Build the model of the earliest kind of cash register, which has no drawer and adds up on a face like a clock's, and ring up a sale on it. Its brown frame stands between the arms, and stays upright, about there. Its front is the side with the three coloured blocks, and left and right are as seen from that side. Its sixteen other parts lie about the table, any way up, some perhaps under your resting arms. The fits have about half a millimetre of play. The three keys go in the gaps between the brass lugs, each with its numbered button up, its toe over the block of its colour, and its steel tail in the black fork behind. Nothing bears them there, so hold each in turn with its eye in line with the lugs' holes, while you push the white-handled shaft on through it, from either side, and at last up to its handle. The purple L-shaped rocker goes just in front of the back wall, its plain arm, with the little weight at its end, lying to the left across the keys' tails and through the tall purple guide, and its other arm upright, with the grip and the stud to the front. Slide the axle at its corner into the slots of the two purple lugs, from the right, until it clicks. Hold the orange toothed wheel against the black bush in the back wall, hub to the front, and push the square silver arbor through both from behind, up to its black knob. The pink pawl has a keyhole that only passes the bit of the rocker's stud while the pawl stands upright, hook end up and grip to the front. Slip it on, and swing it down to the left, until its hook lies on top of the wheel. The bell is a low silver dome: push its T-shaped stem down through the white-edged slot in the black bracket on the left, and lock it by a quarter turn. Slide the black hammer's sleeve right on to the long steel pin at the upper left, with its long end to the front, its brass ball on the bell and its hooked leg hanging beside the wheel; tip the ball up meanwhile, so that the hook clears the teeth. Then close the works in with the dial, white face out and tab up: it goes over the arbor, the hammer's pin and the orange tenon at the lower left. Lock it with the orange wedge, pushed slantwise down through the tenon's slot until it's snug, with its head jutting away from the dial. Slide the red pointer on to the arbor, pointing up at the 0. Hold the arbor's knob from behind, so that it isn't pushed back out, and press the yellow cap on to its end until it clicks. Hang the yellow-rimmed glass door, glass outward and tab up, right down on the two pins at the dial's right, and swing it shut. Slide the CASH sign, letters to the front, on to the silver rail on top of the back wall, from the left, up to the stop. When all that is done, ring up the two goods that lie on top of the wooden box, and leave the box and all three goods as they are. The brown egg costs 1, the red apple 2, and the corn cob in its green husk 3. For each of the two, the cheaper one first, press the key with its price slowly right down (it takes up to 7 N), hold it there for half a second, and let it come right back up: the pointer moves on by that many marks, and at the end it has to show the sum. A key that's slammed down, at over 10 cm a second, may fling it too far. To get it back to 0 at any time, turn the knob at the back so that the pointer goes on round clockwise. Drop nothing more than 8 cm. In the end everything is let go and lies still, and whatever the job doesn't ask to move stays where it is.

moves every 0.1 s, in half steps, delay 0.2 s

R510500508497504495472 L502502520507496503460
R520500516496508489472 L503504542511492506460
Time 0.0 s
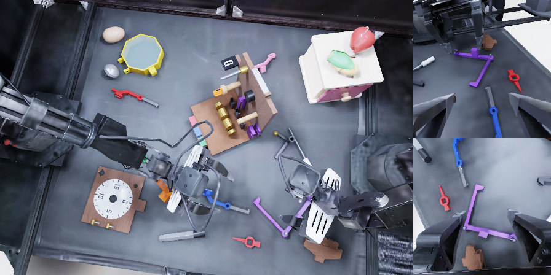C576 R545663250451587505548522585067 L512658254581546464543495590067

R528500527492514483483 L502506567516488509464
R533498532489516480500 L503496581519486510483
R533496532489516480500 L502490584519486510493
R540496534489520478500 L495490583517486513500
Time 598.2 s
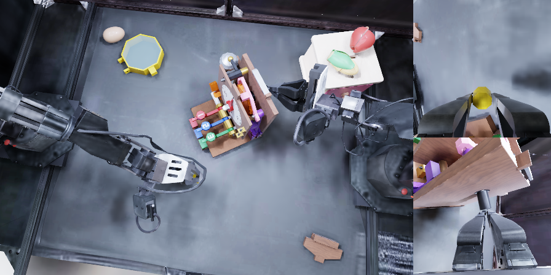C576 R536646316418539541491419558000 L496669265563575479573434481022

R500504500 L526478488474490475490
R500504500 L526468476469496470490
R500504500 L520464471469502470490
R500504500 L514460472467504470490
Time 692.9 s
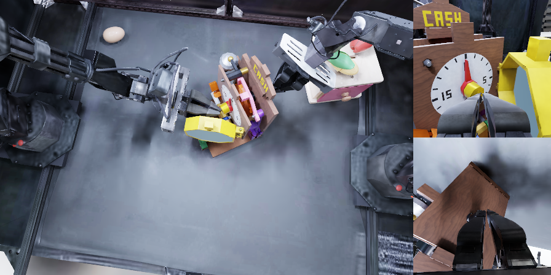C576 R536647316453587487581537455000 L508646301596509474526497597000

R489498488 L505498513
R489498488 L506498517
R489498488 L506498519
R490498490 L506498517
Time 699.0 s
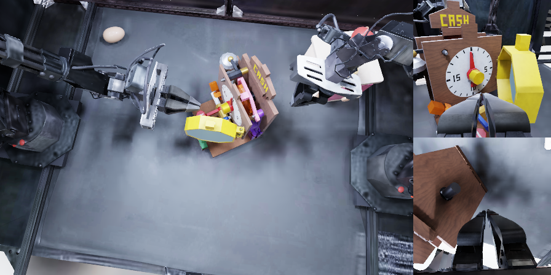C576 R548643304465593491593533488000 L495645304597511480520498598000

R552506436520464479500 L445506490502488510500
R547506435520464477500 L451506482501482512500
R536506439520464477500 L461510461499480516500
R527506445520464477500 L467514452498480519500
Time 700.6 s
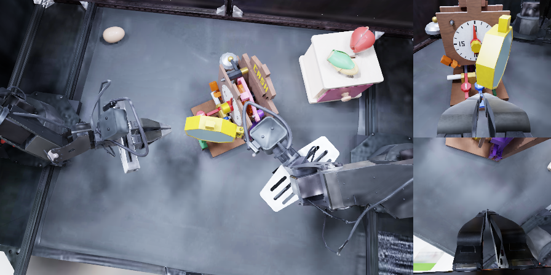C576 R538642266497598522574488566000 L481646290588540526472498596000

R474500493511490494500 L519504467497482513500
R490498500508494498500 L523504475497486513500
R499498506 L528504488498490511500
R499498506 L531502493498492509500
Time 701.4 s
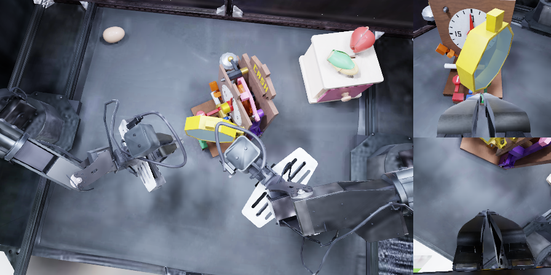C576 R531643263499596528567480571000 L487647285575553540454499589000

L511498522500504502500
L511496522
L510494528
L508494529502504502500
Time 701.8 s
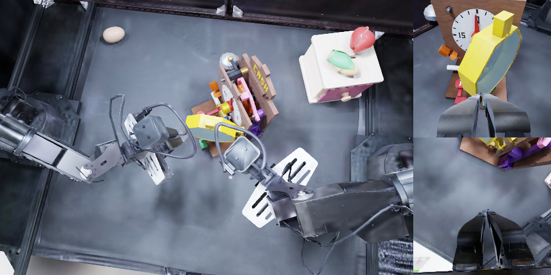C576 R531643264498596529567480571000 L490648289573555540452499588000

L507498531503506503500
L505498534503504503500
L505496532500506502500
L506498525500506502500
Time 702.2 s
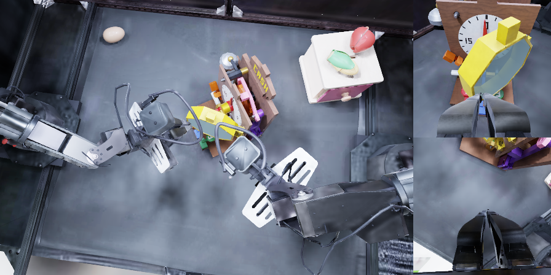C576 R531643264498596529567480571000 L492647295572556540452499588000

L505498522500506502500
L501498512502506502500
L502496508502506502500
L501498506502506502500
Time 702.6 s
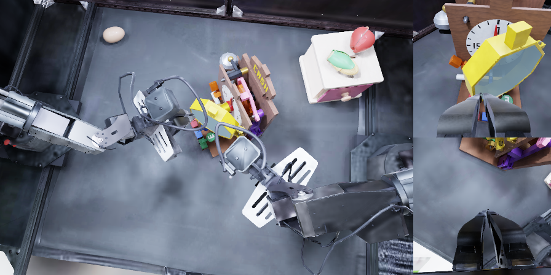C576 R531643264498596529567480571000 L493647300572558539453500588000

L504496509
L504496511502504502500
L506494509502506502500
L505492505
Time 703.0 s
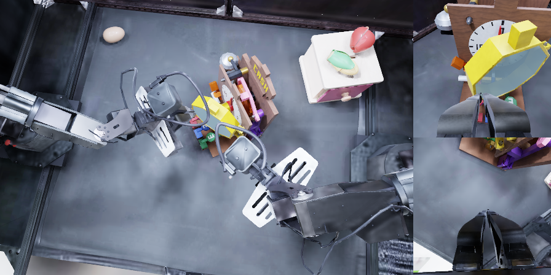C576 R531643264499596529567479571000 L493648302571559538454499589000

L506492501
L505490495
L505488493
L505488493
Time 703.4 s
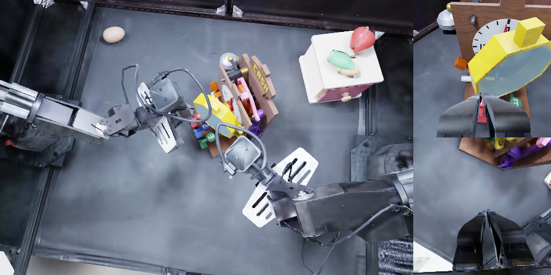C576 R531643264499596529567479571000 L493649304570560537454499589000

L505490493
L505490495
L503494495
L503496495
L501498496
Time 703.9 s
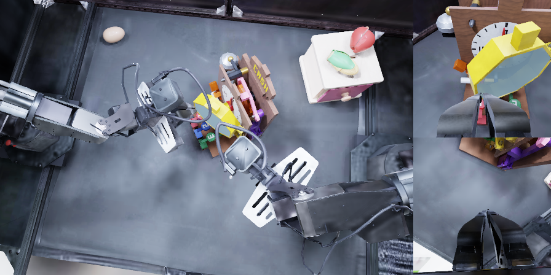C576 R531643264499596529567479571000 L494648304571559537455498589000

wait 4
R489504498503498497500 L506502507498502502500
R483508496509494496500 L512502518497504505500
R463518490519490492500 L516500527
R447522483524486489500 L518500535497500503500
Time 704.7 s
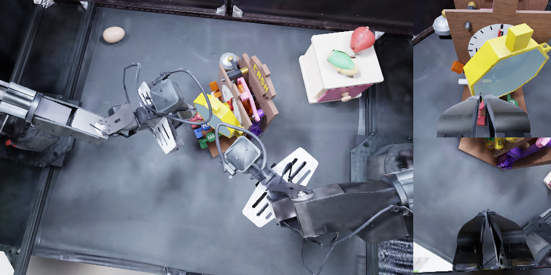C576 R531643264499595530566478571000 L495647303572560535458498591000

R440524480528484488500 L517502531499502504500
R439524483530484489500 L516508527499502504500
R437522483530484489500 L516510525498502502500
R437522483530482489500 L517508521
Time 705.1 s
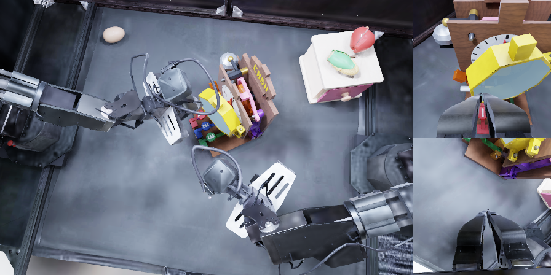C576 R524647261503590544558463572000 L498646307572561533460498592000

R437522483530482487500 L514510519498502502500
R437522483530482489500 L512508520
R448516487525488493500 L510510516
R459512489519490494500 L510508516
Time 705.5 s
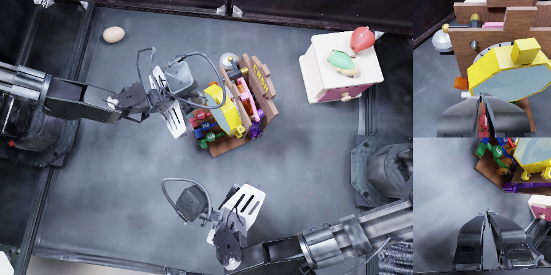C576 R514652259504580560547445570000 L500646310573561531462498593000

R474502493510494498500 L509508514
R487498497 L509506514
R490492500 L505510515
R491492498 L503508514
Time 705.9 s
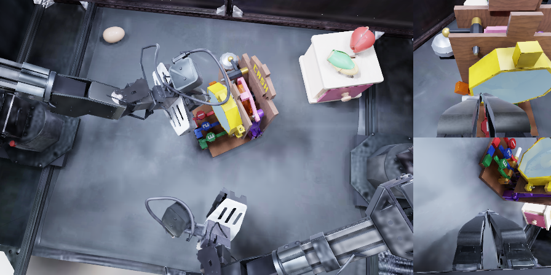C576 R509655257504573568541437566000 L502646311573561530463499593000

R494494499 L501508512
R494494499 L500508510
R496496499 L500510508
R496498501 L498512511
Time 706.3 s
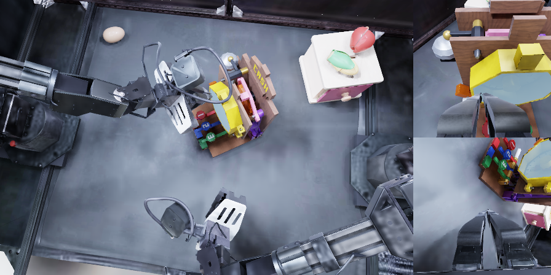C576 R508655257504573568541437566000 L503646312573561530463499593000

L491508506
L485506499
L477508491
L472510484
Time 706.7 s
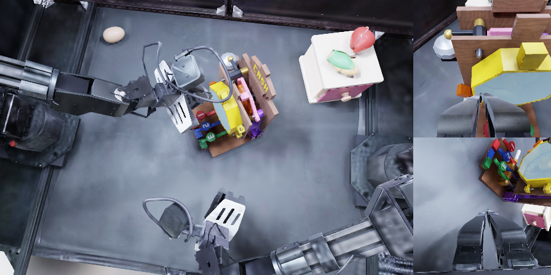C576 R508655257503573568541437566000 L503646312572562531462499592000

L467514470
L464522465
L473530461
L482536463501502504500
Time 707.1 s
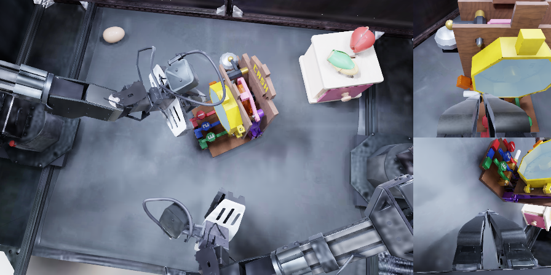C576 R508655257503573568541437566000 L499648310572562531461499592000

L493540469501502506500
L500546473499502506500
L504542479499502506500
L503526487
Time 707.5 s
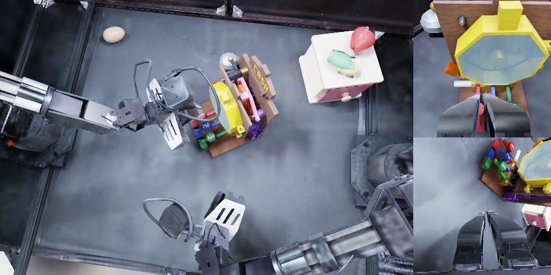C576 R508655257503573568541437566000 L498652304572562531461500592000

L505518487
L507516486
L505518487
L505514487
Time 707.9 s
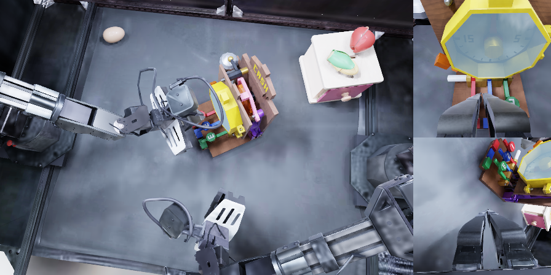C576 R508655257503573568541437566000 L499656302571564530462499592000

L506514489500500502500
L504514489
L506514489
L502510491
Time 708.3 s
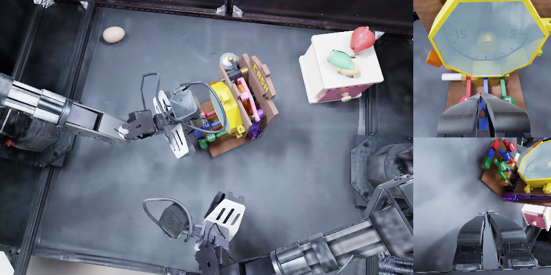C576 R508655257503573568541437566000 L500659301571564530462499592000

L501506494
L499504494
L497504497
L499502496
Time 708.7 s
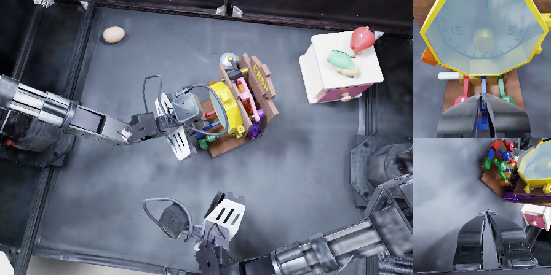C576 R508655257503573568541437566000 L500660300570564530462499592000

L499502496
L497502497
hold
hold
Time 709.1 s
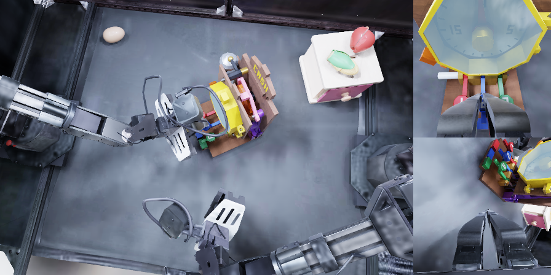C576 R508655257503573568541437566000 L500660300571564530462499592000

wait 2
L500508498
L500518500
L498524500
L496526501
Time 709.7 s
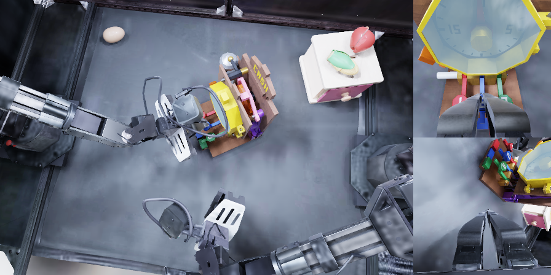C576 R508655257503573568541437566000 L501660299571564530462499592000

L492526502
L490524500
L487524499
L486524501
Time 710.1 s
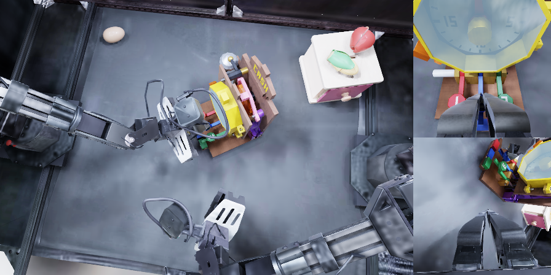C576 R508655257503573568541437566000 L501663299571563530462500592000

L484528501
L484528501
L484530501501500506500
L484530501501500506500
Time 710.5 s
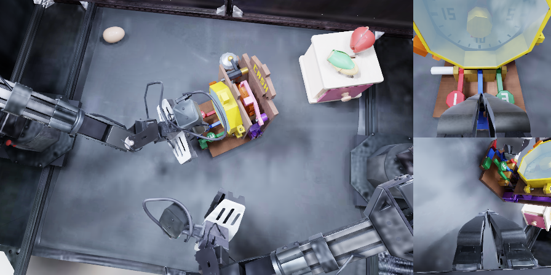C576 R508655257503573568541437566000 L501665299572563530462500592000

L484530499
L484528501
L484528501
L482530502
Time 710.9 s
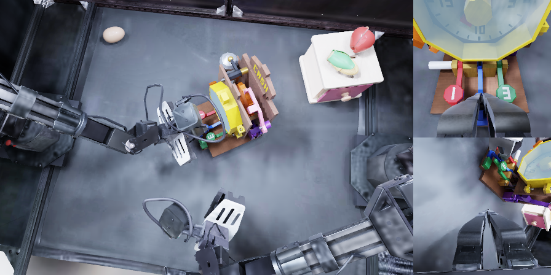C576 R508655257503573568541437566000 L500668298572563530462500592000

L482530502499500506500
L482528504500500508500
L482528502500500508500
L482530502500500508500
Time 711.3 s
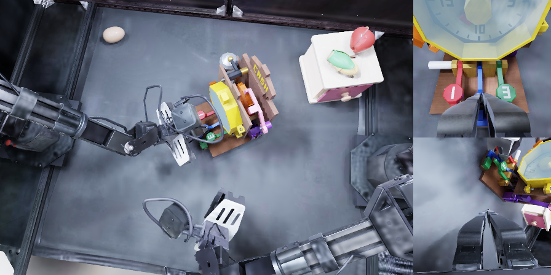C576 R508655257503573568541437566000 L500668298573562530462500592000

L482530502500500508500
L484528501500500508500
L482528502500500508500
L482530502500500510500
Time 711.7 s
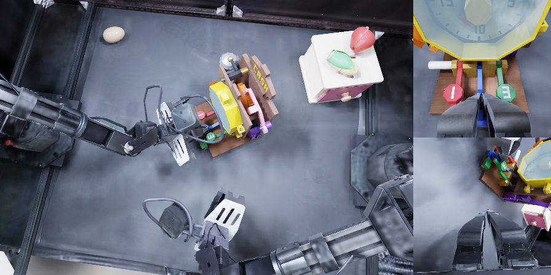C576 R508655257503573568541437566000 L500668298573561530462500592000

L482528504500500510500
L482528502500500508500
L484528501498500509500
L482530502498500509500
L482528504498500509500
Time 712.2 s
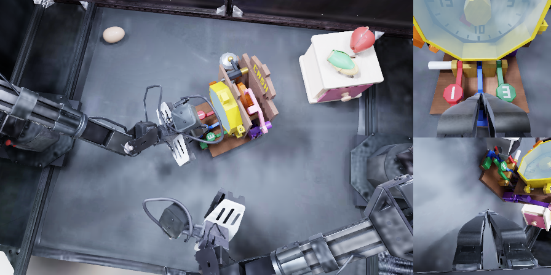C576 R508655257503573568541437566000 L500668298573561530462500592000

L482530502500500508500
L484528503500500508500
L482528502498500509500
L482528502500500508500
L484522503500500508500
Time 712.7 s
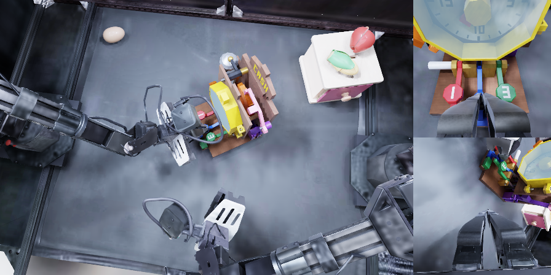C576 R508655257503573568541437566000 L500668298573561530462500593000

L486514503498500509500
L489508504500500508500
L493502504497498507500
L495494507497498505500
L498490509
L503482512
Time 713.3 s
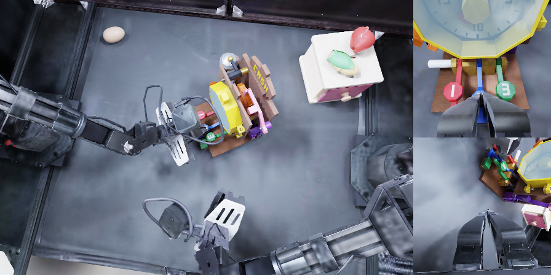C576 R508655257503573568541437566000 L499668298571564529463498593000

L507476513
L509468512
L508462510
L511462502
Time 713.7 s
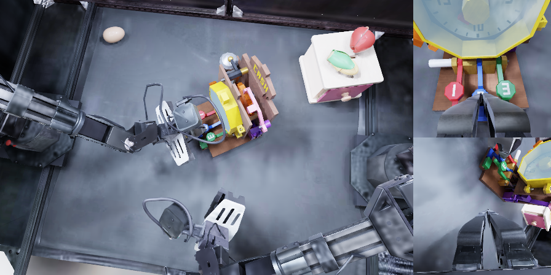C576 R508655257503573568541437566000 L499667298570566529464498593000

L513460493
L514472487
L512480481
L512486481
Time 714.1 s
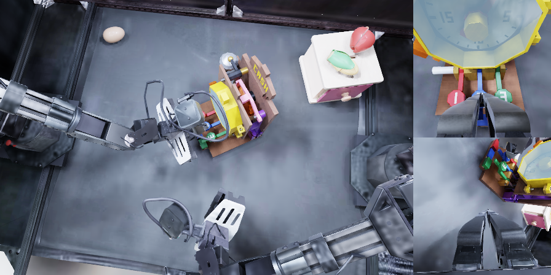C576 R508655257503573568541437566000 L500663298569566530462498593000

L511490483
L509496486
L509496486
L508498488
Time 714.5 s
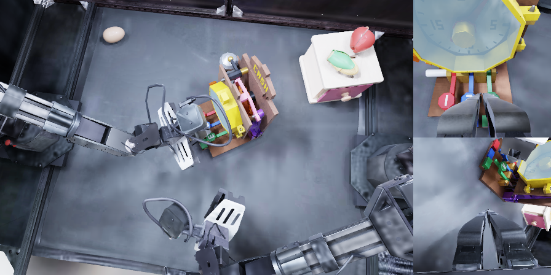C576 R508655257503573568541437566000 L502661294570565529462499593000

L507498492
L505498497
hold
hold
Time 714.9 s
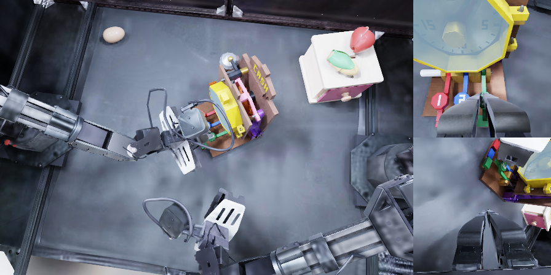C576 R508655257503573568541437566000 L503661292570565529462499593000

L502498500
L504496499
L502496500
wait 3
L502506500
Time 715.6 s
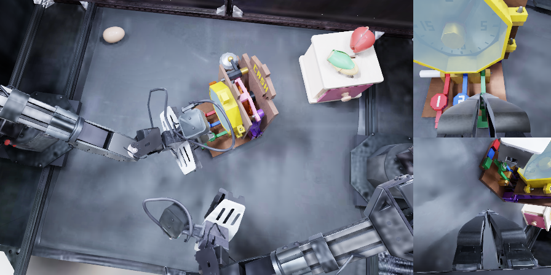C576 R508655257503573568541437566000 L503661292570565529462499593000

L502512502
L502518502
L500520502
L498518500
L494520501
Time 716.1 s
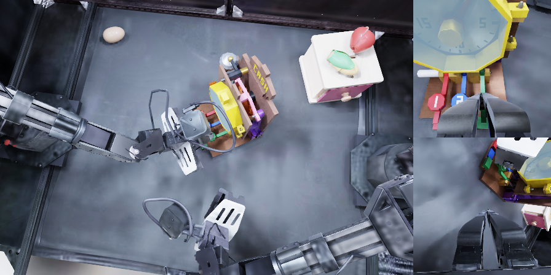C576 R508655257503573568541437566000 L504663292571564529462499593000

L490520500
L488520503
L484524503
L484528499
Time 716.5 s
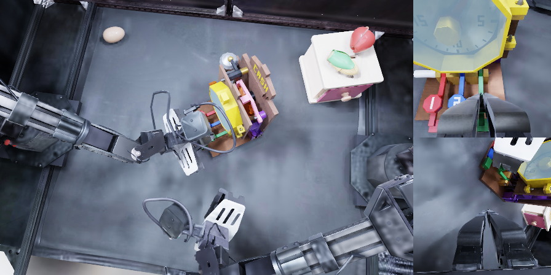C576 R508655257503573568541437566000 L505664292572563529462500593000

L482528502
L480534502501498506500
L480534502502498508500
L478538501500500508500
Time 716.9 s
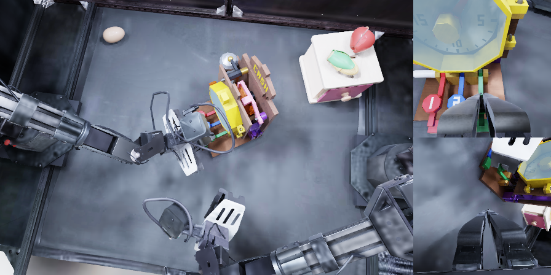C576 R508655257503573568541437566000 L505664292573562530462500593000

L478536503500500508500
L478534503499500506500
L480534502499498506500
L478536503499498506500
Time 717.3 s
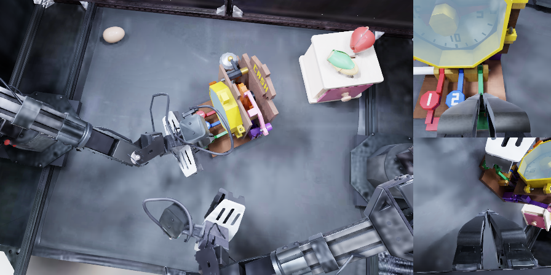C576 R508655257503573568541437566000 L504666292572562530462500593000

L480532502500500508500
L478532503500500508500
L478532501500500508500
L480530502500500508500
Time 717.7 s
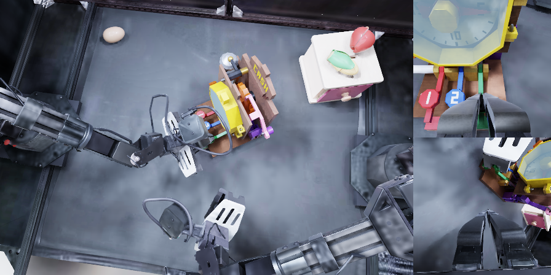C576 R508655257503573568541437566000 L504666292573562530462500592000

L480532502500500508500
L480532502500500508500
L478532503500500508500
L480532502500500508500
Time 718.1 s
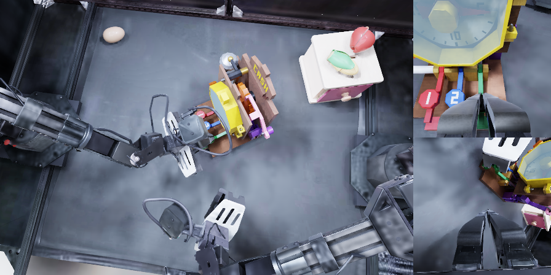C576 R508655257503573568541437566000 L504666291573561530462500593000

L480530502500498508500
L480528502500498508500
L480530502500500508500
L480532504500498508500
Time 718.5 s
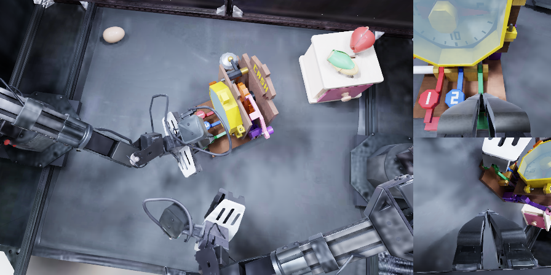C576 R508655257503573568541437566000 L504666291573561530462500593000

L478532503498500511500
L480530502498500511500
L480530504498498509500
L480532502498498509500
L480532504498498509500
L480530502498498509500
